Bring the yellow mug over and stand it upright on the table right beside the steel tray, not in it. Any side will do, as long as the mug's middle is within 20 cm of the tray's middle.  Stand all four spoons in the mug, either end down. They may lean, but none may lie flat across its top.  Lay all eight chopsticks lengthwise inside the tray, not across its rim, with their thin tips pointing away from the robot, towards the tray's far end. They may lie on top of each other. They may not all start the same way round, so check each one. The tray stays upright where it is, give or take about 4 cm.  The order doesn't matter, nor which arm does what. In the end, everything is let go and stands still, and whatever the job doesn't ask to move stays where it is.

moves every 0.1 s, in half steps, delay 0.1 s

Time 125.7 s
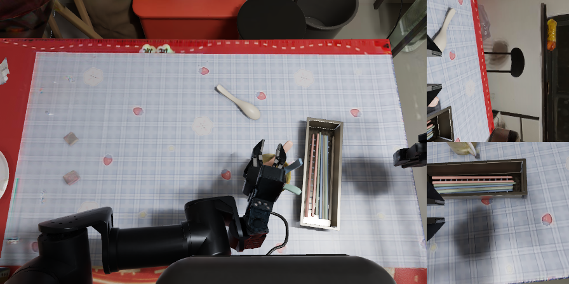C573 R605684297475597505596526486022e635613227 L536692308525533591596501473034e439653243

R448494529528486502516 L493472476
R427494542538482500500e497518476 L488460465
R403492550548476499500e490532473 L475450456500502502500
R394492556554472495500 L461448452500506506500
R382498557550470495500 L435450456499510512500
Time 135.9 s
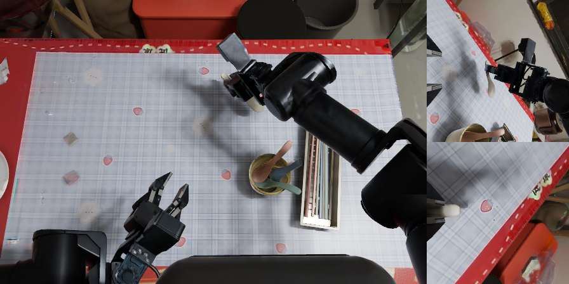C573 R514711360466582546573492568015e573630272 L483671283534547581577535447034e385615229

R498496502
R498496502
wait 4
R502490494502504500490
R505480488506508498490
R514458471512518497490
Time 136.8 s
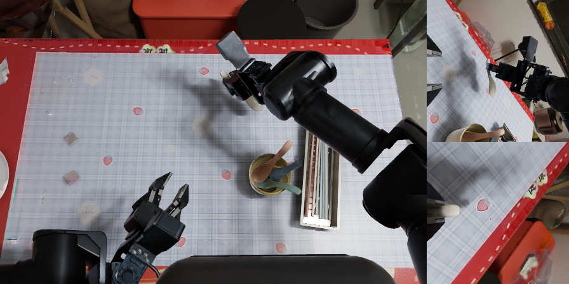C573 R513708360468581549575490565015e576632270 L483671283534547581577535447034e385615229

R521442455514524497490
R524418441522530499490
R528406434528538500490
R529410418534540504490
R529420412538540506490
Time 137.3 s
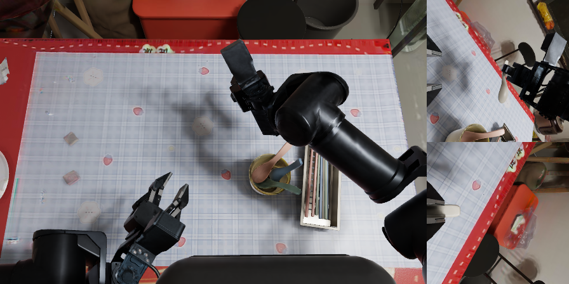C573 R520687350488569572589476539015e586641258 L483671283534547581577535447034e385615229

R532436404541538511490
R532442402545538513490
R536460396549534513490
R531472394551528515490
R531500394549522515490e515518379
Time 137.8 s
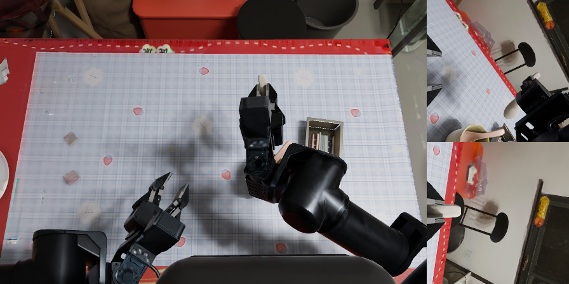C573 R531665328515524596597480489015e592652229 L483671283534547581577535447034e385615229

R530512400551520515490e501514388
R526544409541514513490
R519558423536508508490
R511568449524504503490
R500580466512502503490e452516467
